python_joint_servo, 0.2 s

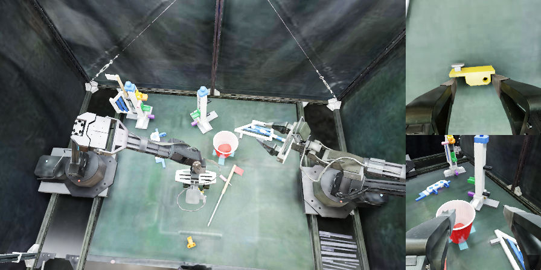R joints -24 -42 72 6 -22 -4, 145 -180 228, 44 87 -21, 89 -45 0, 60. L joints 3 26 9 -18 56 103, -30 40 17, -26 -2 -97, -2 100 -1, 45. Camera -229 14 984, 42 2 -91, 8 -100 1
right.servo_j([-0.426, -0.727, 1.257, 0.106, -0.382, -0.078])
right.gripper.move(0.060)
left.servo_j([0.047, 0.454, 0.157, -0.313, 0.980, 1.794])
left.gripper.move(0.045)

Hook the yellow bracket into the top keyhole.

right.gripper.move(0.061)
left.servo_j([0.047, 0.461, 0.169, -0.314, 0.971, 1.795])
left.gripper.move(0.046)
